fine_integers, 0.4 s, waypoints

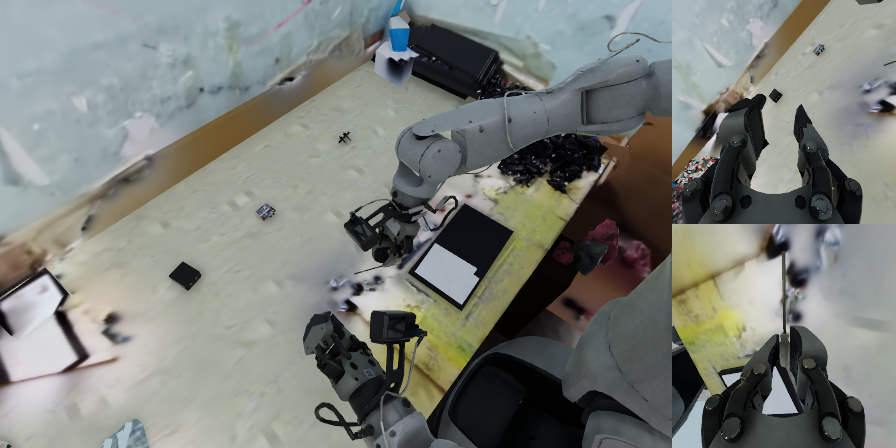R 409 108 60, -10 46 -89, 91 -31 -26, 10. L 376 327 195, 95 -29 -14, -30 -68 -67, 27. Camera 221 476 754, 39 -43 -81, -75 -66 0
40873,10801,6026,-22255,-14966,-2477,962,37640,32728,19468,-18924,10739,-18430,2659

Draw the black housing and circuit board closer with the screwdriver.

42851,8653,6569,-23505,-11004,-2763,0,39156,26880,17397,-18940,10684,-18503,2572
